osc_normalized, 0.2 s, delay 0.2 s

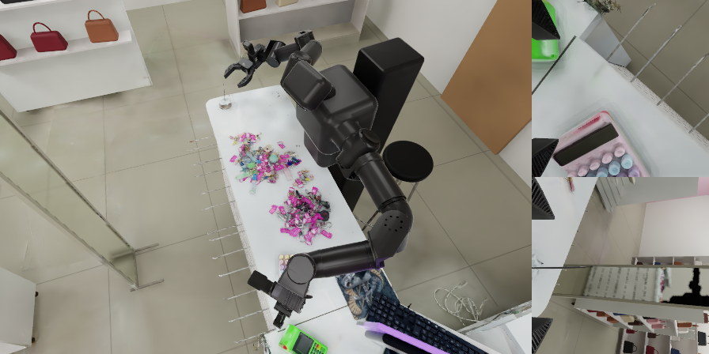R 168 -618 124, 89 36 -28, 37 -93 0, 99. L 375 506 77, -10 -4 -99, -81 -57 11, 102. Camera 543 694 1226, -23 -51 -83, -91 41 0

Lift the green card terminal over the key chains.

[0.000, 0.000, 0.000, 0.000, 0.000, 0.000, -0.92, 0.083, 0.108, 0.031, 0.124, 0.019, 0.005, -0.99]
